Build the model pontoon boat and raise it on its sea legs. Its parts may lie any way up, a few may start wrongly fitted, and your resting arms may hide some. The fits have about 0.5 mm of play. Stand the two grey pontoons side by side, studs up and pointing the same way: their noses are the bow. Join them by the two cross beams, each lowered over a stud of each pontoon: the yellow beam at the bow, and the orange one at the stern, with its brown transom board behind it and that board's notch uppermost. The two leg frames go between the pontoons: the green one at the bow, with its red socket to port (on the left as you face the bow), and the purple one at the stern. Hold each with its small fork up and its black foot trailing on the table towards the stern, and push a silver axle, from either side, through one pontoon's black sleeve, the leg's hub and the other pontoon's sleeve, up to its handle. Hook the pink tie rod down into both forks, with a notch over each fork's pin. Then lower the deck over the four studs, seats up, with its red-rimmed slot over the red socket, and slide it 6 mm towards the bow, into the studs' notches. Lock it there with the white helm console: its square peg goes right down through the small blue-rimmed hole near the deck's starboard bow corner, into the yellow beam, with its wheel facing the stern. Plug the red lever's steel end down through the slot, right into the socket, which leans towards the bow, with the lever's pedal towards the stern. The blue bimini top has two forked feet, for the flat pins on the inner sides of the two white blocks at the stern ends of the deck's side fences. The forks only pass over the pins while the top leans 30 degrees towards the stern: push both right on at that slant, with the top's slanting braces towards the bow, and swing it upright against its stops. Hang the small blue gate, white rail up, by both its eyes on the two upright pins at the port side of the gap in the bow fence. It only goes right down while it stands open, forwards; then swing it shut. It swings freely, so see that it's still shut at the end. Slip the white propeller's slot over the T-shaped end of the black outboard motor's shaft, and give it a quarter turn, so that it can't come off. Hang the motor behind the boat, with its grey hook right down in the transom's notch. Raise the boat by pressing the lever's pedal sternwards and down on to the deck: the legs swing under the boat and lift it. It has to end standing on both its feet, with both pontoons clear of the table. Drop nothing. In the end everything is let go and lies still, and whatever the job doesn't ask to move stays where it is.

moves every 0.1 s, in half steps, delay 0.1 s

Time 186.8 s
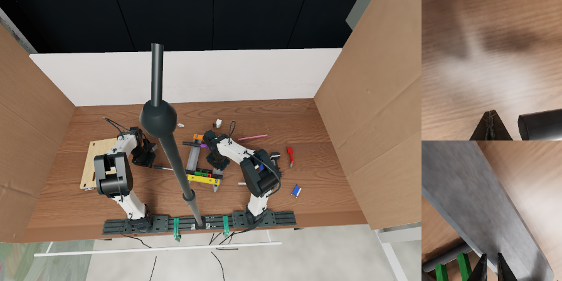C558 R508737355498600500575501434009 L423739356517598490597482482002

R529530479491500488500 L496500498
R529530479491500488500 L496500498
R529530479491500488500 L496500498
R529530479491500488500
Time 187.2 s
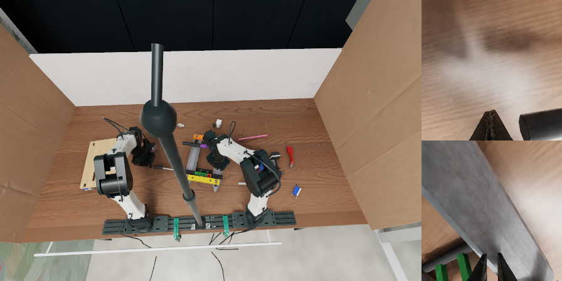C558 R508737355498600500575501434009 L422739356517598490596481482002

R529530479491500488500
R529530479491500488500
R529530479491500488500
R529530479491500488500 L500502496
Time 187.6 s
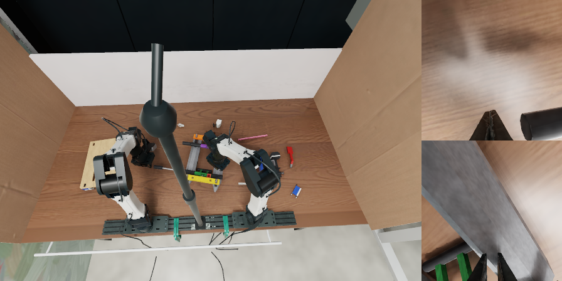C558 R508737355498600500575501434009 L422739356519598491596480482002

R529530479491500488500 L500502496
R529530479491500488500 L500502496
R529530479491500488500 L500502494
R529530479489500487500 L500502494
R529530479491500488500 L500502494
R529530479491500488500 L500502494
R529530479491500488500 L500502494
R529530479491500488500 L500502494
R529530479489500487500 L500500496
R529530479491500488500
R529530479491500488500
R529530479491500488500
R529530479491500488500 L506498498
R529530479491500488500 L512496499
R529530479491500488500 L516496497
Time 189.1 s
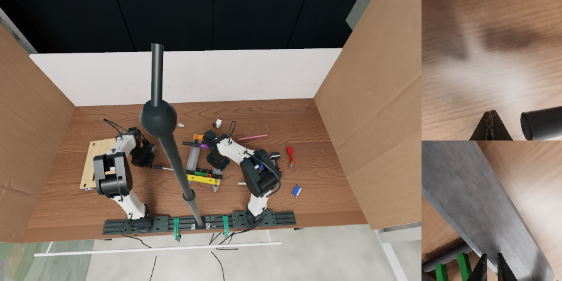C558 R508737355498600500575501434009 L422740355519598490596480482002

R529530479491500488500 L518492497
R529530479491500488500 L524492497
R529530479491500488500 L526490499
R529530479491500488500 L524492499504498500500
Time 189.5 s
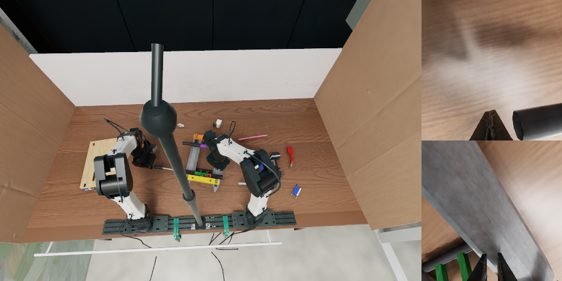C558 R508737355498600500575501434009 L424739354518598489596480482002

R529530479491500488500 L522492497
R529530479491500488500 L522490495
R529530479491500488500 L524490497500498500500
R529530479491500488500 L524490497
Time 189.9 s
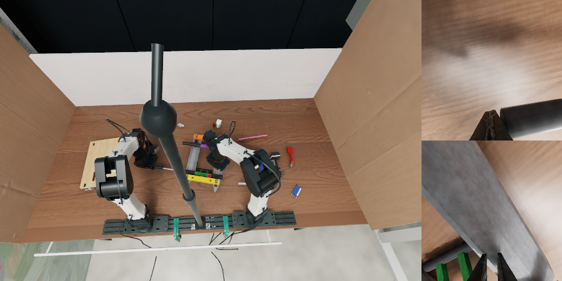C558 R508737355498600500575501434009 L427739353518598490596480482002

R529530479491500488500 L524490497
R529530479491500488500 L520490497
R529530479491500488500 L522492499
R529530479491500488500 L524494499
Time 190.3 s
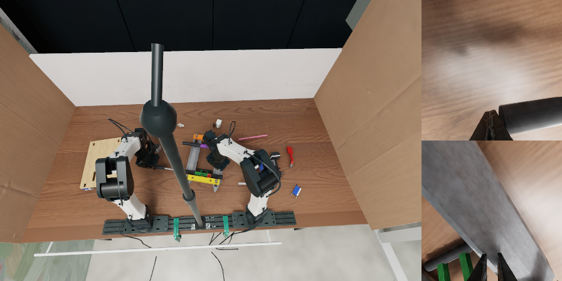C558 R508737355498600500575501434009 L429738353518598490596480482002

R529530479491500488500 L528496499
R529530479491500488500 L528496501502498498500
R529530479491500488500 L526496501
R529530479491500488500 L526494499
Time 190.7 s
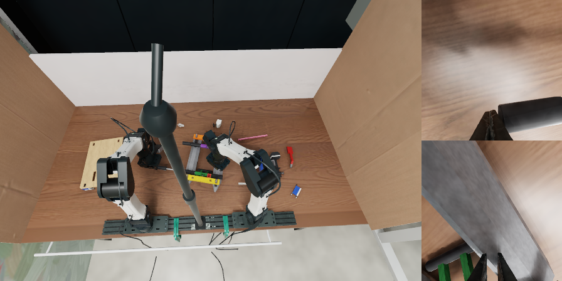C558 R508737355498600500575501434009 L431738353518598490596480482002

R529530479491500488500 L528494499
R529530479491500488500 L528494499
R529530479489500487500 L528494499
R529530479491500488500 L526494499
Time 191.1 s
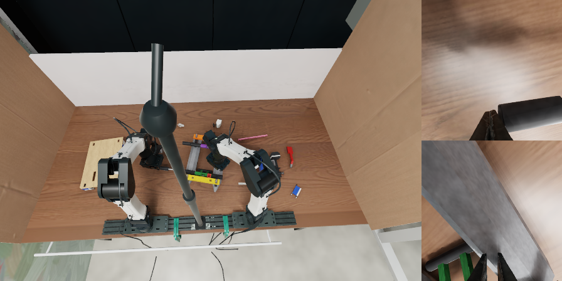C558 R508737355498600500575501434009 L434738352518598489596480482002

R529530479491500488500 L526494499
R529530479491500488500 L526494499
R529530479491500488500 L526494499
R529530479491500488500 L526496499
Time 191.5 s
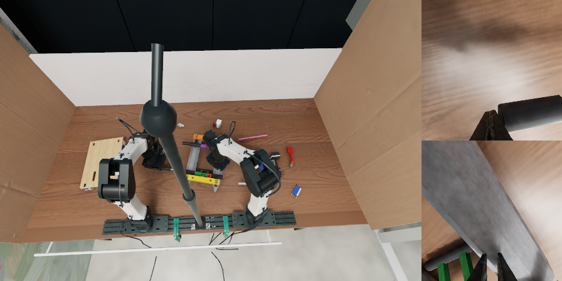C558 R508737355498600500575501434009 L437738351518598489596480482002

R529530479491500488500 L526496499
R529530479491500488500 L526494499
R529530479489500487500 L526494499
R529530479491500488500 L528494499
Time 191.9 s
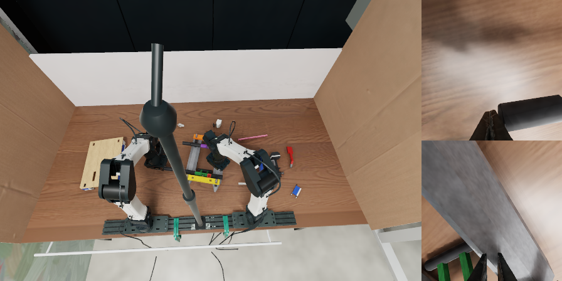C558 R508737355498600500575501434009 L440738351518598489596480482002

R529530479491500488500 L528494497
R529530479491500488500 L526494497
R529530479491500488500 L524494499
R529530479491500488500 L526496499
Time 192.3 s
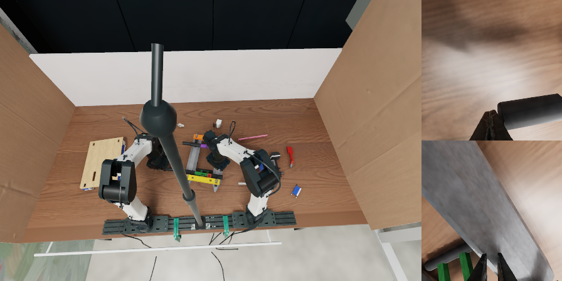C558 R508737355498600500575501434009 L442737350518598490596480482002

R529530479491500488500 L526496499
R529530479491500488500 L528494497
R529530479491500488500 L526494497
R529530479491500488500 L526494497
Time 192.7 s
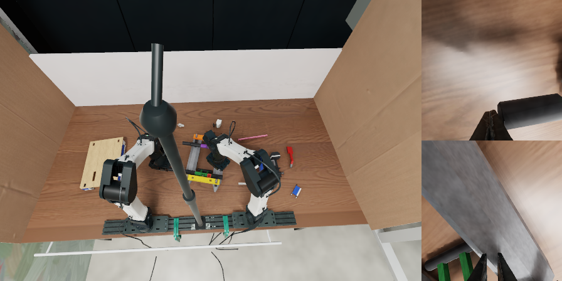C558 R508737355498600500575501434009 L445737350518598489596481482002

R529530479491500488500 L524494499
R529530479491500488500 L526494497
R529530479491500488500 L526494499
R529530479491500488500 L526494499
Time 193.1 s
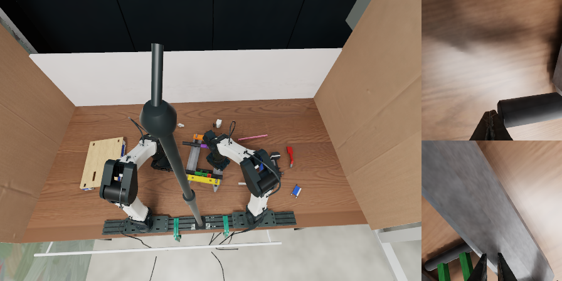C558 R508737355498600500575501434009 L448737349518598489596481482002

R529530479491500488500 L524492501504498498500
R529530479491500488500 L524490505506498496500
R529530479491500488500 L526488507506498496500
R529530479491500488500 L526488507506498496500
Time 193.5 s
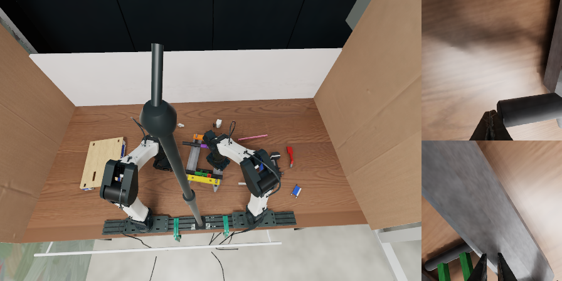C558 R508737355498600500575501434009 L450737350518598491596480482002

R529530479491500488500 L526486509506500496500
R529530479491500488500 L525484511506500496500
R529530479491500488500 L525484511506498496500
R529530479491500488500 L527486511506498498500
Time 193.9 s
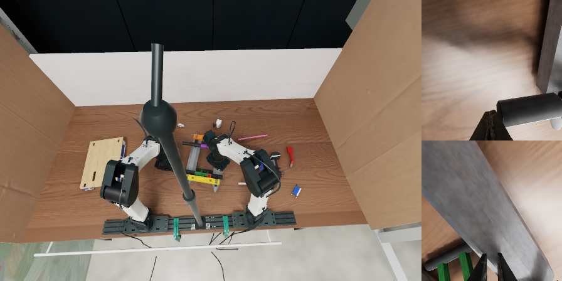C558 R508737355498600500575501434009 L452737349518598491596480482002

R529530479491500488500 L527488511
R529530479491500488500 L527492511504498498500
R529530479491500488500 L528494509502498498500
R529530479491500488500 L534496508
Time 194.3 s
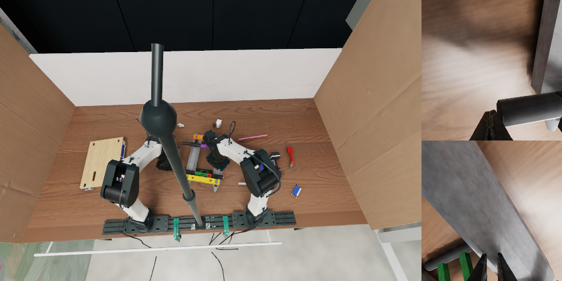C558 R508737355498600500575501434009 L454737349518598491597481483002

R529530479491500488500 L536496508500502496500
R529530479491500488500 L528496505
R529530479491500488500 L524496503498504494500
R529530479491500488500 L524496503498504492500
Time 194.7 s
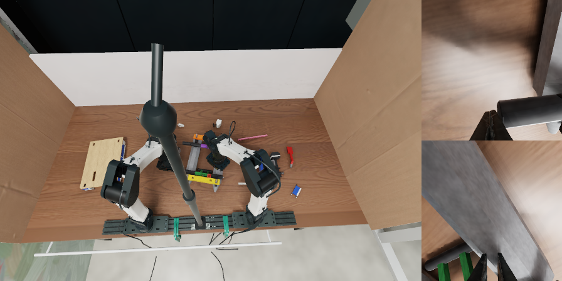C558 R508737355498600500575501434009 L454737349515598491597483483002

R529530479491500488500 L524496505498504492500
R529530479491500488500 L524496505498504492500
R529530479491500488500 L524496505498504492500
R529530479491500488500 L524496505498504492500
R529530479491500488500 L524496505498504492500
R529530479491500488500 L524496503498504492500
R527530479491500488500 L522496503498504492500
R527530479491500488500 L522494501500502492500
R527530479491500488500 L522494501500502492500
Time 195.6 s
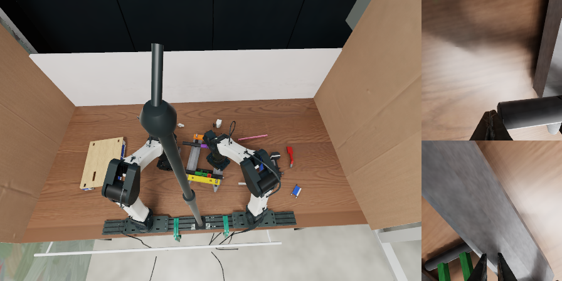C558 R508737355498600500575501434009 L454737349515598490597483483002

R527530479491500488500 L520494501500502492500
R525504487494500490500 L494488508504502498500
R522478495496500490500 L465480514508500502500
R518452505502498494500 L484452509506500500500
R505430522510498500500 L506426504506498500500
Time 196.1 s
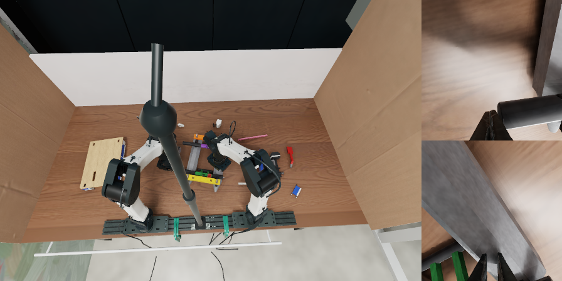C558 R510736353501600496575496434009 L454736349517598488597481482002

R524440543510504500500 L488420507514496503500
R549458554508510498500 L459428510520494507500
R554478545504510496500 L446450507515492511500
R556488543502510494524 L426476504515492513500
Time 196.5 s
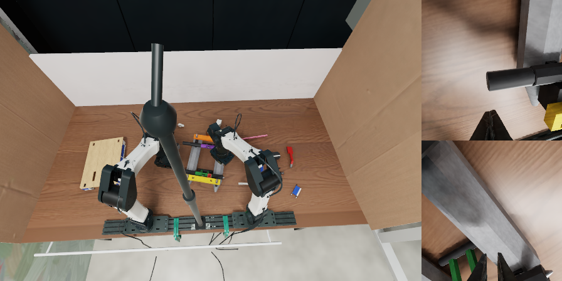C558 R514729360500600499571500429009 L454726349519598491596480482002

R558494547500510494524 L408496498513490513500
R567498555500514496511 L391508485511490513500
R550500536498508496500 L415512484507494514500
R542498534500508498500 L417510484509496514540
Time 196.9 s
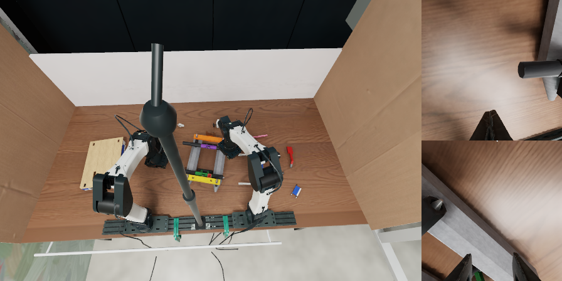C558 R523728368500600500563500422032 L443724348520598497597479487002

R540494540502510500500 L407506485513496515540
R548494550502514502500 L389504481515492515540
R534496536502510502500 L415504484511498515526
R538498534500510502500 L417506480509498514514
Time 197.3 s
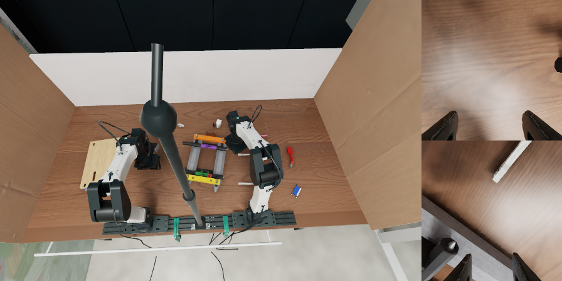C558 R532728376499600502554502416032 L430724347520598505598481491064

R546498540498510502500 L409508478509498514500
R560498553498514502500 L395506475511494515500
R542500536498508500500 L425504478507498514500
R540500534498508500500 L429506479507500512500
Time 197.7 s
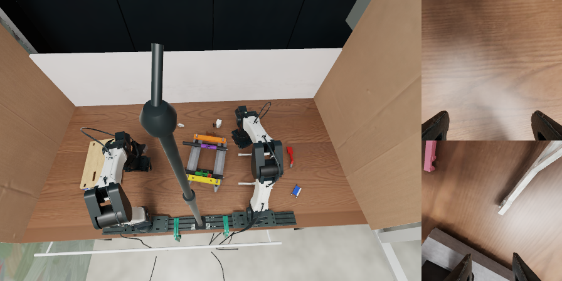C558 R540728383499600502546503411032 L418724346518598512598483493066

R544498538498510500500 L419508476508498510500
R560498551500514500500 L401506471510494510500
R544500536498510500500 L429506475506498510500
R542500536498510500500 L433508475506500510500
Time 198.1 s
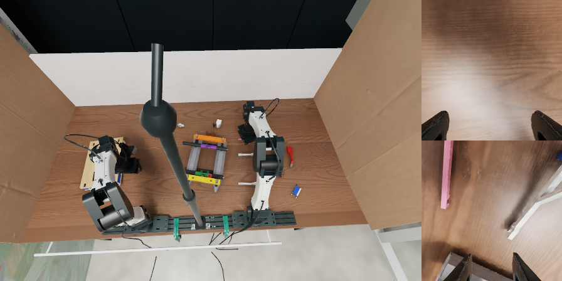C558 R547727390499600503539503408032 L407724345516597517599484496066

R546500540498512500500 L423508476508498510500
R560500551500516500500 L407508473508494508500
R546502534498512500500 L433510477504498508500
R544502536498512500500 L431506481504498508500
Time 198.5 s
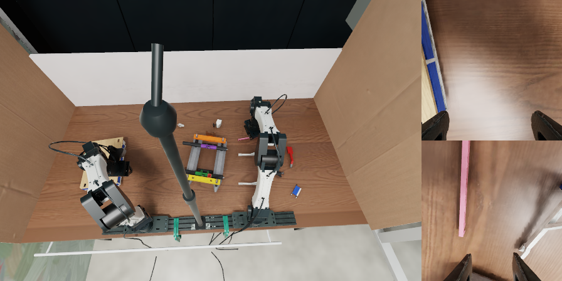C558 R555727397499600503532503405032 L396724343514596524599486498066

R546502540498514500500 L419500482508496508500
R560502551500518500500 L403500481510494508500
R546504534498514500500 L429498485506496508500
R535524526498512500500 L429498487506498508500
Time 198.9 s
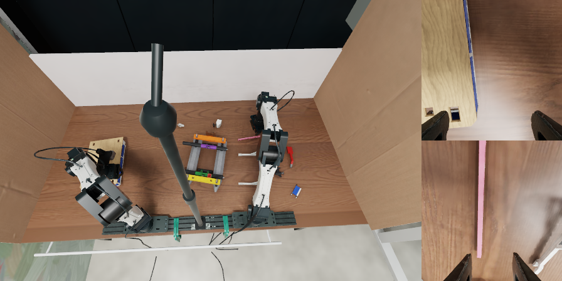C558 R564727405500600504524504403032 L385725341513595529599486501066

R525542523498508500500 L419496484508496508500
R527556523496510500500 L403498479510492508500
R523546517498508500500 L429500483506496508500
R516524509 L431500483506496508500
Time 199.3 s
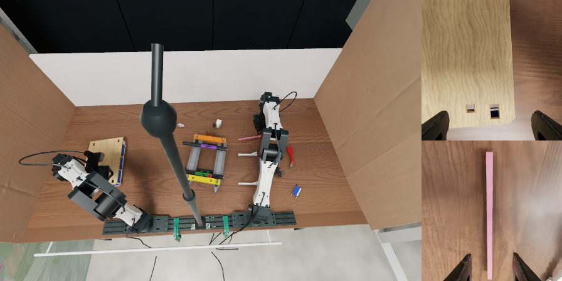C558 R568733408500600503519503402032 L374724340511593535599487503066

R506504502 L421498482508494508500
R504502502 L403498477508492508500
R504502500 L429500481504494506500
L431500481506494506500
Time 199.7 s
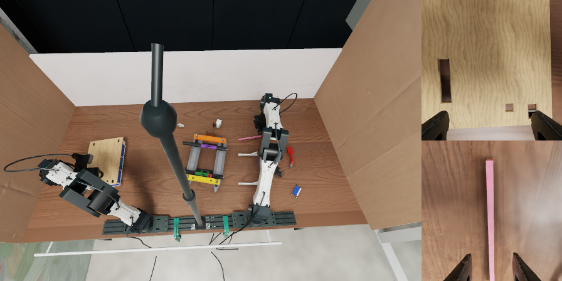C558 R569735409500600503517503402032 L362724339509591541599488505066

L427498478506494504500
L417500476506492504500
L433502477504494504500
L453512486502494504500
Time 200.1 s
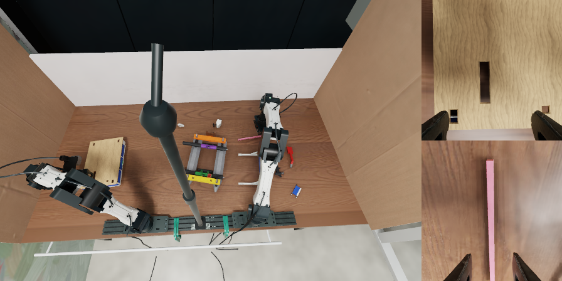C558 R569735409500600503517503402032 L351724338506588546599489507066

L464520492
L466524494500494502500
L468524492498494502500
L472520491498494502500
